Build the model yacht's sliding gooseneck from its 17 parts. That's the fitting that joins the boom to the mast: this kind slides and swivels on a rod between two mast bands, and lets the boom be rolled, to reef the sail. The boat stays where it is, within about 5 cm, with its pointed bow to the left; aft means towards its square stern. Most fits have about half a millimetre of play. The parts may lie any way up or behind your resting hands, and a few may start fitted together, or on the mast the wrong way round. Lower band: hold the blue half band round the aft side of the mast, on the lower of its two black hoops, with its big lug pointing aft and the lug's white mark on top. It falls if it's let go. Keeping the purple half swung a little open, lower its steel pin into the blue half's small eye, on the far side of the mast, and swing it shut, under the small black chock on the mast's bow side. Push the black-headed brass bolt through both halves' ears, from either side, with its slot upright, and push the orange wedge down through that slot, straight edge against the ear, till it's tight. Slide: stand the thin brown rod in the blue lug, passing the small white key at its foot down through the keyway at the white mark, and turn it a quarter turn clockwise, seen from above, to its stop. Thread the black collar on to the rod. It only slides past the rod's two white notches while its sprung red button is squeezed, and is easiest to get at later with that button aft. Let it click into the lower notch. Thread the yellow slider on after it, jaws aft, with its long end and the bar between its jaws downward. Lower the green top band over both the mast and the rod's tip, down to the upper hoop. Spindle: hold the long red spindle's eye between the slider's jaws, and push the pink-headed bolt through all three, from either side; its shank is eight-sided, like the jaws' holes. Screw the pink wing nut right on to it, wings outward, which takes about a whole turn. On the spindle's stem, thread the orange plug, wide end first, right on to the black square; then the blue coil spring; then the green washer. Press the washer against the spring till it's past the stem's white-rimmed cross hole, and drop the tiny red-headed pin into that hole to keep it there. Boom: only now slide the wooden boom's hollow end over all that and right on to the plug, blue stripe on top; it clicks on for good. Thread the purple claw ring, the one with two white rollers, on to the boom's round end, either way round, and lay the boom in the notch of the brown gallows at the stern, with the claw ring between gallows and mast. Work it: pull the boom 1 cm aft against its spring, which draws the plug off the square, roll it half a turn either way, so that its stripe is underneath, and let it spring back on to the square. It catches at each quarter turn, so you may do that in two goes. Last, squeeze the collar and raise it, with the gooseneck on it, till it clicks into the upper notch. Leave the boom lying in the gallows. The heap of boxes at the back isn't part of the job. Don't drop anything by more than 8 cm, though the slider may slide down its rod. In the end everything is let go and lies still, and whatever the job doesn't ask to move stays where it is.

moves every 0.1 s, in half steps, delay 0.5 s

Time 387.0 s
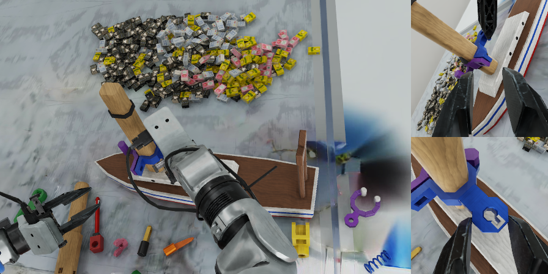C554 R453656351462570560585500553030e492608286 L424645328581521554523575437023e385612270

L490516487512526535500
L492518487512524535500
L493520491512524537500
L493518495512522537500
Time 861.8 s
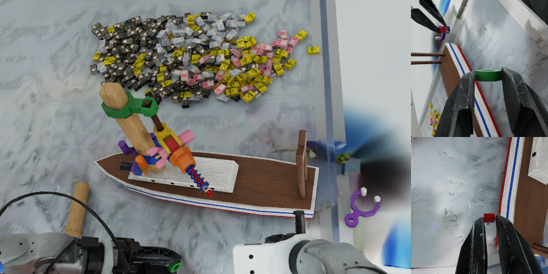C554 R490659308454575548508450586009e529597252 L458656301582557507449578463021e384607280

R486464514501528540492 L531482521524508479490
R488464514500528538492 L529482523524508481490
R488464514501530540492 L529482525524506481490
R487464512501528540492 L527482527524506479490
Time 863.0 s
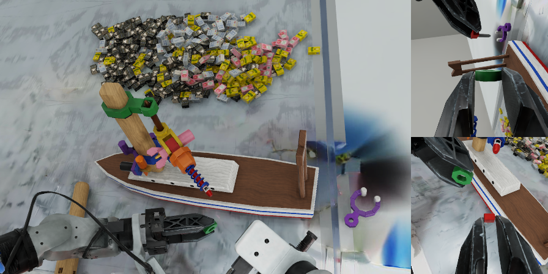C554 R484648309444543571572482567009e526601242 L474648313597520511479598506021e396613287

R493482507503506512492 L509488511507502493490
R495482505503506512492 L507488511505502493490
R495484505503508512492 L507488511505502493490
R493482505503506512492 L507490511505502495490
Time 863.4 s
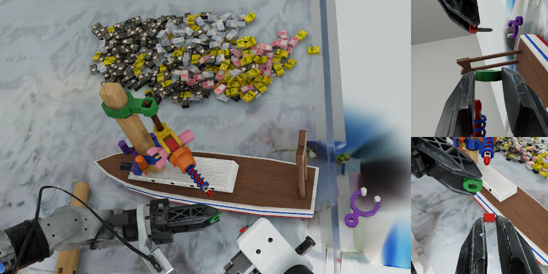C554 R483646309446537576579491560009e524602240 L475646316599514510485598513021e400613290

R495484507503504508492 L507490507505500495490
R495486507 L504492504
R496488504 L504492504
R496490504 L504492504
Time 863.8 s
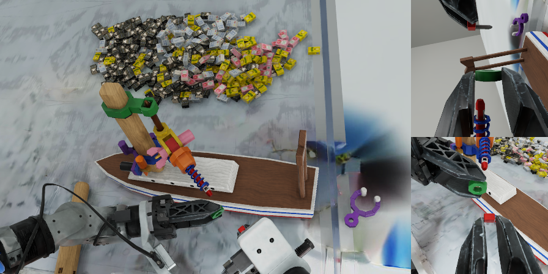C554 R483645309447535578582496557009e524602239 L476646317599511509488598516021e401613291

R496490504 L504492502
R496490504 L504492502
R496490504 L504492502
R496490504 L504492502
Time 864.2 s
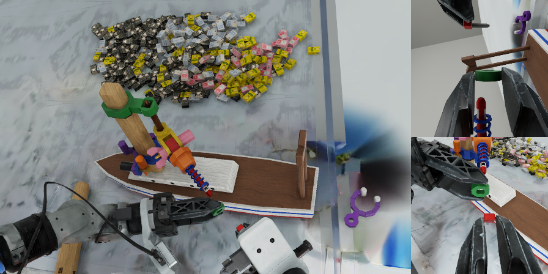C554 R482644309448533579583498555009e523603239 L477645318599509509489598517021e402613291

R496490504 L504492502
R498492502 L504492502
R498496502 L504492502
L504492502
L502492502
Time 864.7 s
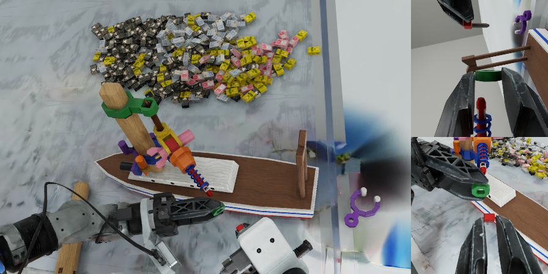C554 R482644310448532579583498555009e523603239 L477645318599509509489598517021e403613291

L502494502
L502494502
L500496502
L500496502
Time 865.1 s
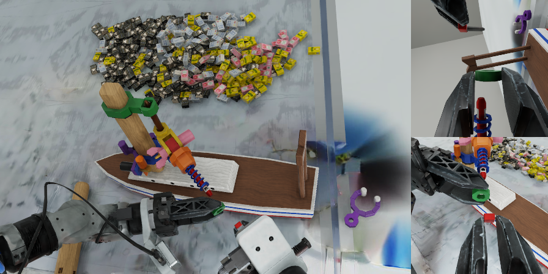C554 R482643310448531579583498555009e523603239 L477645318599509509489598518021e403613291

L500496502
L500496502
L500496502
L500496502
L500496504
L500496504
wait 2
L499496506498498500490
L497494510498496498490
L495492513498496496490
L495492511
L493494511
L493496511
L493498513
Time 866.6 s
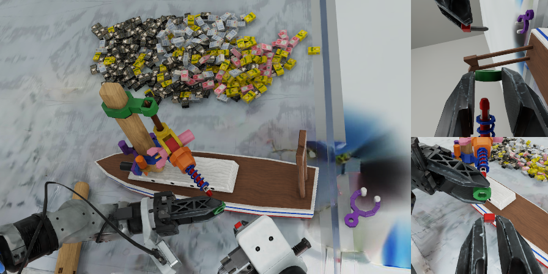C554 R482643310448531579583498555009e523603239 L477645318599508509490598518021e403613291

L495498509
L495500507
L498498504
L498498504
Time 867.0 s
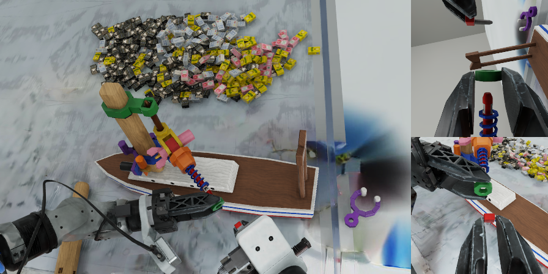C554 R482642310448531579583498555009e523603239 L477644320599507510491598517021e402613292

L498500504
L498500504
L498500504
hold
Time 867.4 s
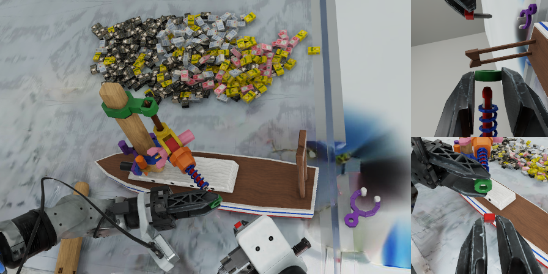C554 R482642310448531579583498555009e523603239 L476643320599507510491598517021e403613292

hold
hold
hold
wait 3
L498498502
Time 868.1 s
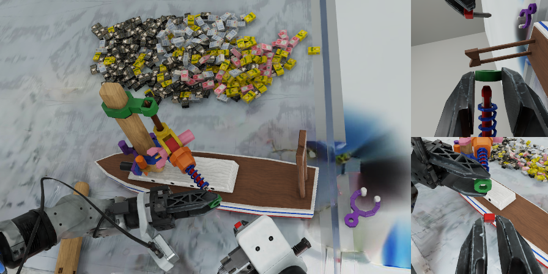C554 R482642310448531579583498555009e523603239 L476644321599507510491598517021e403613292

L496496504
L496496504
L496500502
hold
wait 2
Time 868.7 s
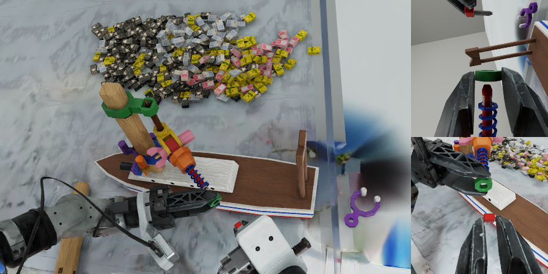C554 R482642310448531579583498555009e523603239 L476643321599507510492598517021e403612292

L496502502
L495502505
L493500507
L493500509
L493498509
L495500509
L495500507
